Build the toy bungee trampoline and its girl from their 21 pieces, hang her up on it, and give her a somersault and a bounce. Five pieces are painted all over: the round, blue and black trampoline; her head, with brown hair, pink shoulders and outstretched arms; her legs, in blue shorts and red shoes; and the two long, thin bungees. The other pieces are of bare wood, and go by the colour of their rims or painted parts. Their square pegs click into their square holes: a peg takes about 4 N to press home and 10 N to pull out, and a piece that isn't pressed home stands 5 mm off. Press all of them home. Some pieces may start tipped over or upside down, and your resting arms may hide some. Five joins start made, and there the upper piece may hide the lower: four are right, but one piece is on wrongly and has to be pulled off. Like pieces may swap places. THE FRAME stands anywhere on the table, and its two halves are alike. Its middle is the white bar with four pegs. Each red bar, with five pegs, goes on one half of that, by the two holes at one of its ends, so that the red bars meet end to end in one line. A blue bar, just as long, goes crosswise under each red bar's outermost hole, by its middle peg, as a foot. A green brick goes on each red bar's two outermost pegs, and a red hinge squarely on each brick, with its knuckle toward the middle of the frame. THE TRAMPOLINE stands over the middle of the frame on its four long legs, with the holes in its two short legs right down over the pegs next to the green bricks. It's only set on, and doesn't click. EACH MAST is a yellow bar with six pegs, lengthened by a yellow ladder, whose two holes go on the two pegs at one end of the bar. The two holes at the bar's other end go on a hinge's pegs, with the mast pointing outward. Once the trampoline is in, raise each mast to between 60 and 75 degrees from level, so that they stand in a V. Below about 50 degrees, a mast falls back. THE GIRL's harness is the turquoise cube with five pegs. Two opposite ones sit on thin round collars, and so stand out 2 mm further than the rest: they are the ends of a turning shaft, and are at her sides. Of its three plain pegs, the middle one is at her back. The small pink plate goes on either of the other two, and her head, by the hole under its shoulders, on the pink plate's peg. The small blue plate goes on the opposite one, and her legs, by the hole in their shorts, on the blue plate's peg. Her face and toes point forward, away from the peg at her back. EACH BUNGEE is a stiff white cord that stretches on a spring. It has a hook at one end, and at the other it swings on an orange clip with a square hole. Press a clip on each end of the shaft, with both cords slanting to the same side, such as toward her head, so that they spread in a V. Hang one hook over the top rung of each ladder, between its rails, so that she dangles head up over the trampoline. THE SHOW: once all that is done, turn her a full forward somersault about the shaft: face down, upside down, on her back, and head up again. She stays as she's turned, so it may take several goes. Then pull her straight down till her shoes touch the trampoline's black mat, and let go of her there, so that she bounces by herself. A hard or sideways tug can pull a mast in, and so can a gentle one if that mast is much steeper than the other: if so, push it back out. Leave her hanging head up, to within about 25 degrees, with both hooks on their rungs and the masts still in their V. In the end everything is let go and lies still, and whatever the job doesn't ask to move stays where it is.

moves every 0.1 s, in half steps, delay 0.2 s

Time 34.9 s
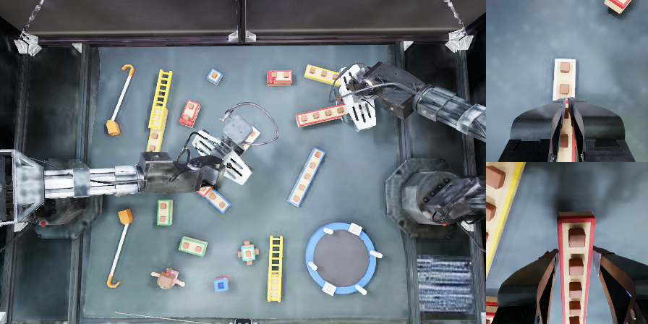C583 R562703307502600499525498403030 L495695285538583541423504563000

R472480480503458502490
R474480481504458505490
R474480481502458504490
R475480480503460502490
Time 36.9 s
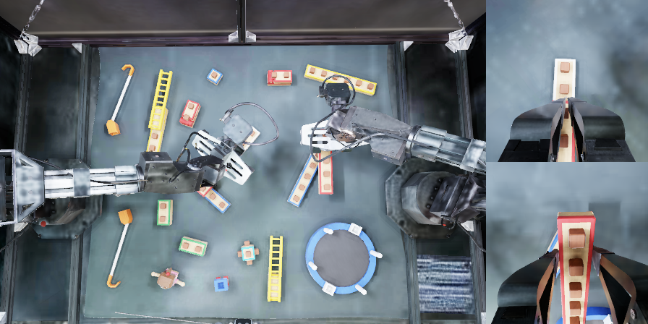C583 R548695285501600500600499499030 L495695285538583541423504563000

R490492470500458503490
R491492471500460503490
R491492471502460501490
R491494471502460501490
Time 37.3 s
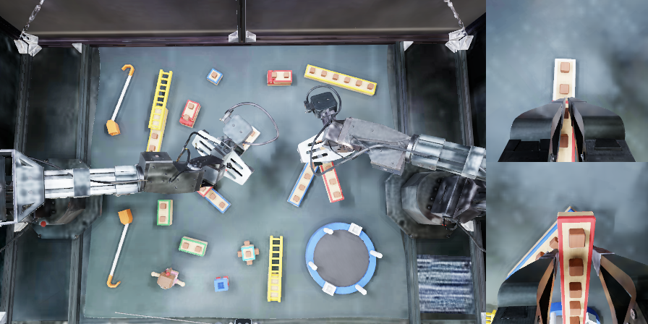C583 R546694279501600500596499529030 L495695285538583541423504563000

R490496470500458503490
R492496470500458503490
R492496470500460503490
R491498471500460503490
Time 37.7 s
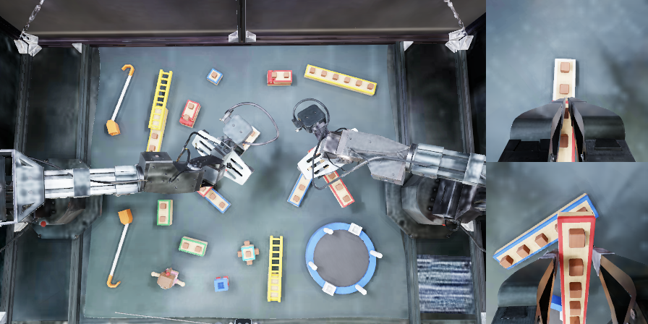C583 R545694274502600500585498553030 L495695285538583541423504563000

R491498471500458503490
R491500471500458503490
R492502470500460503490
R494502481500474503490
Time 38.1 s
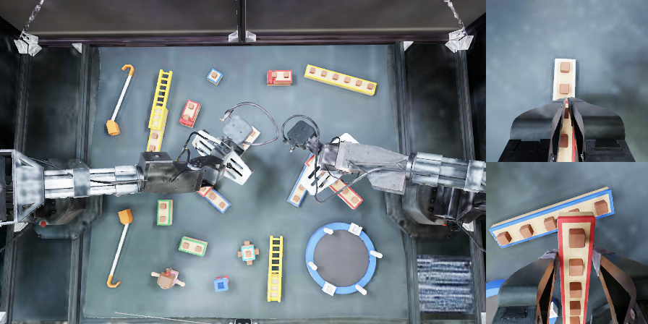C583 R545694269502600500568498574030 L495695285538583541423504563000

R494506488500484503490
R495510494500490503490
R496514492500490503490
R494516491500490503490
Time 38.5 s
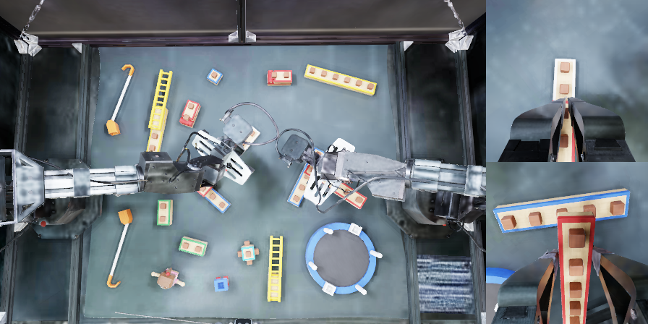C583 R544695265502600501556499583030 L495695285538583541423504563000

R496518492500490500490
R494518491500490500490
R496516492500492500490
R496510495
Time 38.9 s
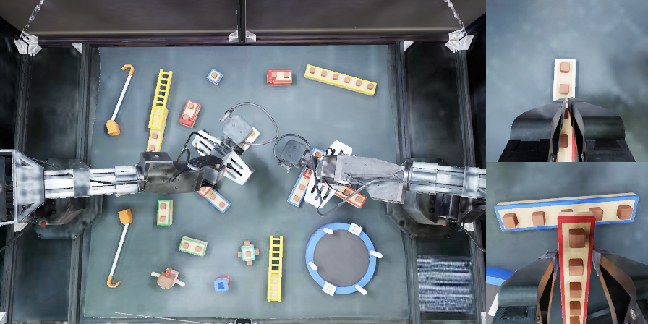C583 R544697264500600501551499586030 L495695285538583541423504563000

R498506496
R497504498
R496502499
hold
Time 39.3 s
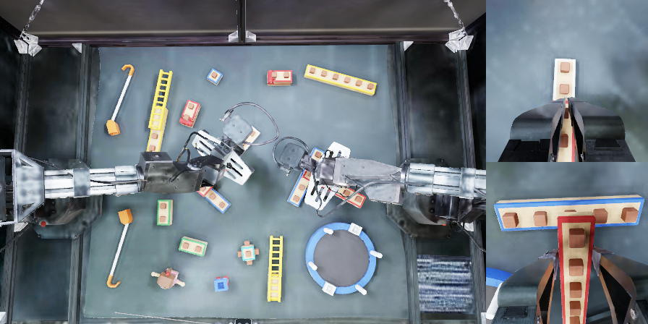C583 R544699264501600501548499588030 L495695285538583541423504563000

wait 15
R498506499
R498512496500496500490
R500514497
R504514498
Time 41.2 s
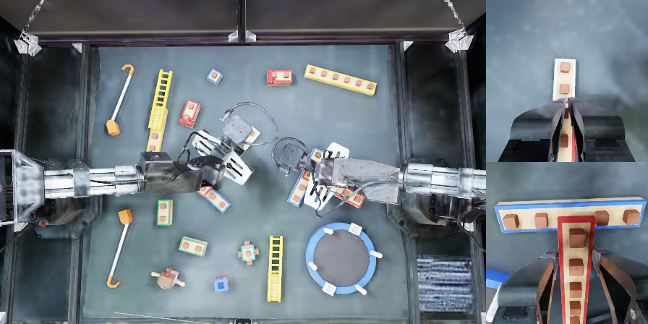C583 R544700263500600501547499588031 L495695285538583541423504563000

R506512499
R508512499
R508512499
R508510499
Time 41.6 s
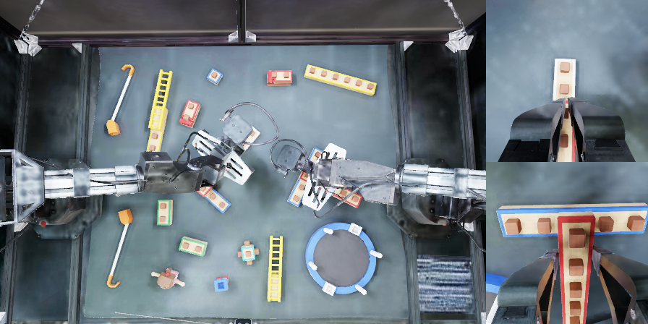C583 R543701263500600501546499589031 L495695285538583541423504563000

R508508499
R511510498
R511510498
R511510498
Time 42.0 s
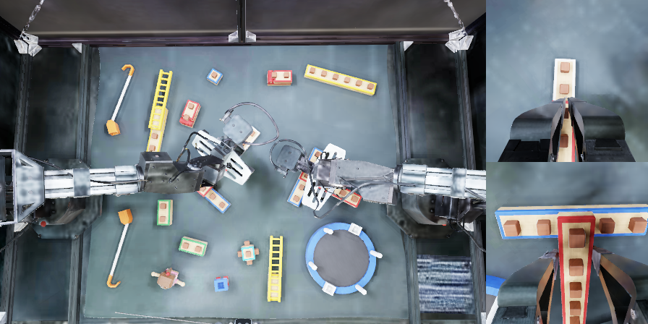C583 R543702263500600501546499589031 L495695285538583541423504563000

R510510497
R511510498498500496490
R500500500500500500490
hold
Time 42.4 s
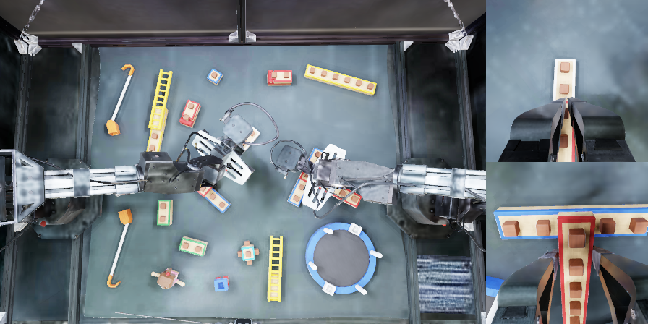C583 R543703263499600501546499589031 L495695285538583541423504563000

R500498500
hold
R503502500500500497490
R504504501499502494490
R511504498499502494490
R517502497
R517504497
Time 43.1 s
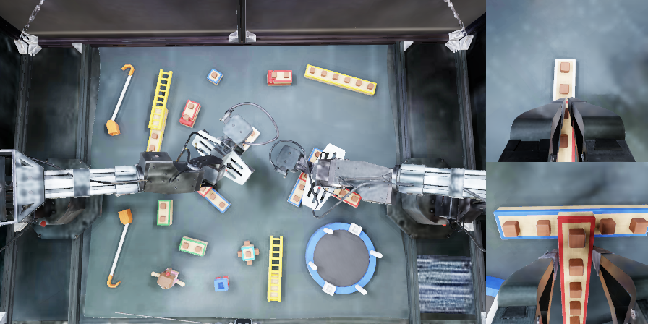C583 R543703263500600501546499589031 L495695285538583541423504563000

R515502493497502498490
R512502487496502499490
R506502492
R500502497500500500490
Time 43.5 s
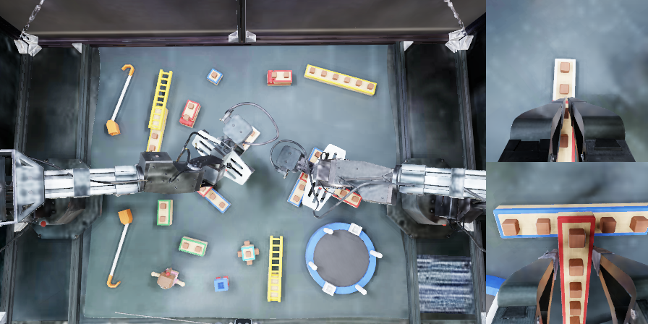C583 R543703263500600501546499589031 L495695285538583541423504563000

R498502499
R498502503
R499504509503500500490
R502502511
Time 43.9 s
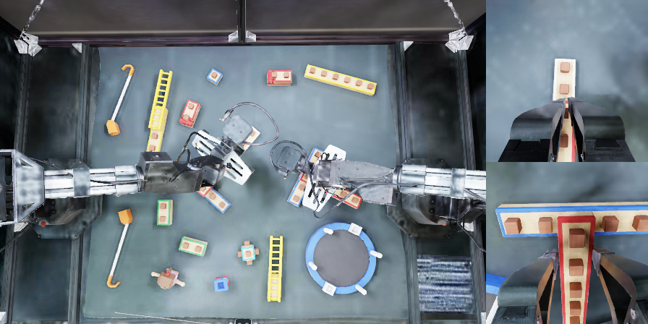C583 R543703262500600500546500589031 L495695285538583541423504563000

R505504514502502497490
R511504508
R516502505
R519502501498502496490
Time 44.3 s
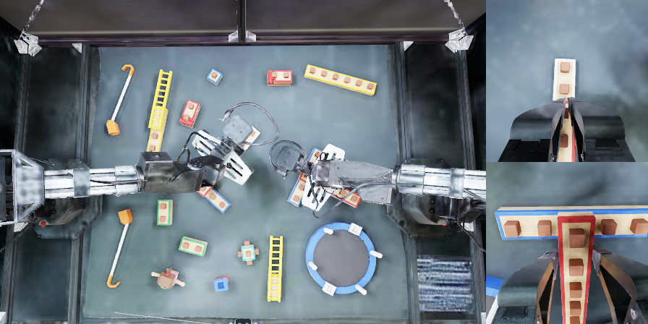C583 R542703263500600501545499589031 L495695285538583541423504563000

R521504495
R519502491495502496490
R515502489
R510502490497502500490
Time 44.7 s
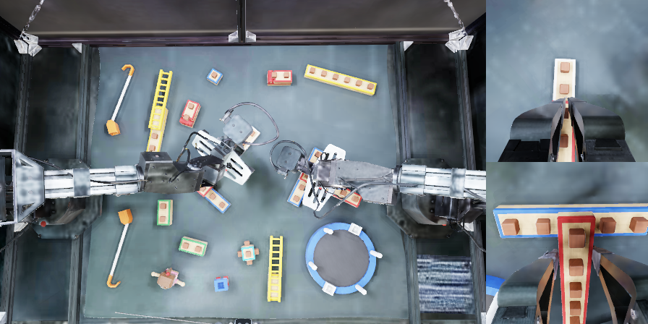C583 R543703263500600501545499589031 L495695285538583541423504563000

R504502495
R498502499
R496504499500502500490
R496504505503502500490
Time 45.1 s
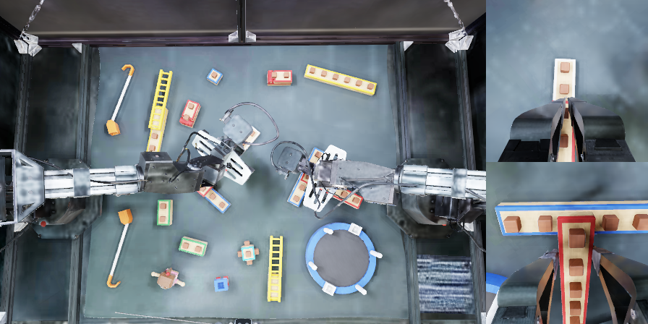C583 R543703262500600500546500589031 L495695285538583541423504563000

R497502510
R502504514502500497490
R505504514
R513504509501502496490
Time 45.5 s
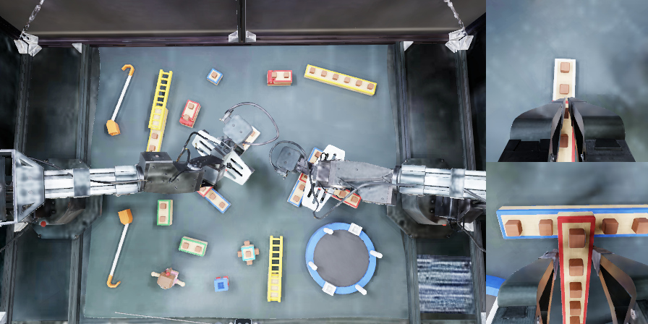C583 R542703263500600501545499589031 L495695285538583541423504563000

R518502506
R523502502498504496490
R521502495497504498490
R519502491
